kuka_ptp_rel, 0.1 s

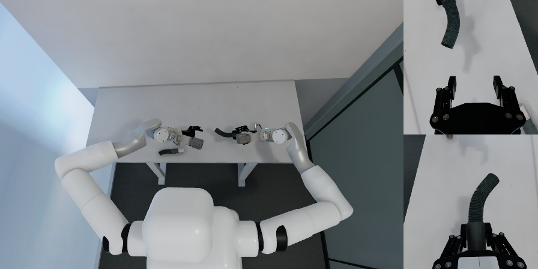R joints 47 65 -53 -96 15 -7 53, 454 -193 133, 30 68 -67, 86 12 50, 28. L joints -97 43 106 -104 -31 16 -34, 437 -12 157, 22 -64 -74, -82 28 -49, 58. Camera 15 -36 1194, 39 1 -92, -1 -100 -1

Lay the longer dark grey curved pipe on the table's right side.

R: PTP_REL {A1 -0.43, A2 0.37, A3 0.13, A4 0.38, A5 0.73, A6 0.11, A7 0.00}
R: GRIP(9.9)
L: PTP_REL {A1 0.28, A2 1.13, A3 -0.01, A4 -0.40, A5 -0.25, A6 0.01, A7 0.00}
L: GRIP(58.3)
